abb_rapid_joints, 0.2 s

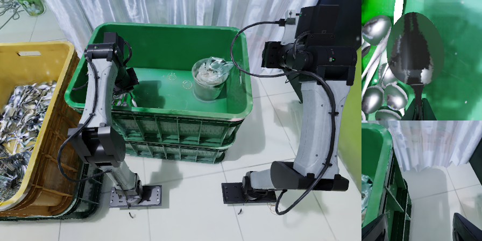R joints -4 81 117 -75 0 0, 330 -253 522, 78 -6 -62, -8 -100 0, 59. L joints 1 98 107 -84 0 -20, 355 233 342, 26 0 -97, 35 -93 9, 5. Camera -120 33 941, 48 0 -87, -3 -100 -2
T_ROB_R: MoveAbsJ [-3.9,81.0,117.5,-74.8,0.3,0.2], vmax, fine, tool0;
T_ROB_R: g_MoveTo 59.1;
T_ROB_L: MoveAbsJ [0.7,98.3,107.2,-83.7,0.2,-20.5], vmax, fine, tool0;
T_ROB_L: g_MoveTo 4.6;

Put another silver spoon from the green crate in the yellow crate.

T_ROB_R: g_MoveTo 59.9;
T_ROB_L: MoveAbsJ [0.9,96.6,109.5,-84.6,0.3,-20.8], vmax, fine, tool0;
T_ROB_L: g_MoveTo 0.0;
